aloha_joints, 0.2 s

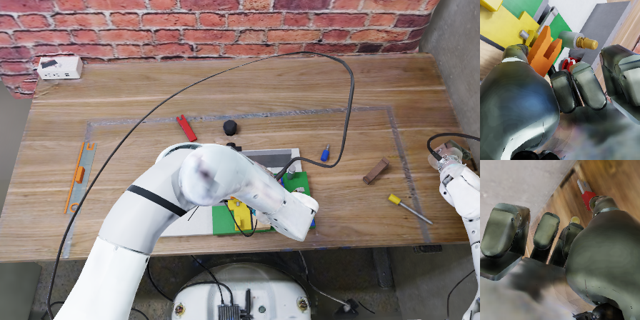R joints -57 -56 2 -81 -87 17 21, 530 -658 46, 2 -50 -87, -100 -5 0, 27, tips 41 -142 239, 43 -178 239, 32 -140 150, 53 -143 142, 67 -149 120. L joints -54 -23 135 -95 -91 74 29, 462 -17 94, 1 37 -93, 100 4 3, 38, tips -9 142 239, -8 191 237, 4 149 142, 22 154 132, 41 162 118. Camera 0 22 1123, 48 -2 -88, -5 -100 0
[-0.937, -0.407, 2.357, -1.652, -1.583, 1.287, 0.511, 0.40, -0.009, 0.142, 0.239, -0.008, 0.191, 0.237, 0.004, 0.149, 0.142, 0.022, 0.154, 0.132, 0.041, 0.162, 0.118, -1.001, -0.975, 0.041, -1.421, -1.516, 0.304, 0.372, 0.28, 0.041, -0.142, 0.239, 0.043, -0.178, 0.239, 0.032, -0.140, 0.150, 0.053, -0.143, 0.142, 0.067, -0.149, 0.120]

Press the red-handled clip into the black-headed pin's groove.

[-0.937, -0.407, 2.357, -1.652, -1.583, 1.287, 0.511, 0.43, -0.009, 0.142, 0.239, -0.007, 0.190, 0.237, 0.004, 0.149, 0.142, 0.022, 0.153, 0.132, 0.041, 0.162, 0.118, -0.986, -0.968, 0.027, -1.391, -1.528, 0.298, 0.356, 0.31, 0.042, -0.143, 0.239, 0.043, -0.177, 0.239, 0.032, -0.140, 0.150, 0.053, -0.143, 0.142, 0.067, -0.149, 0.120]
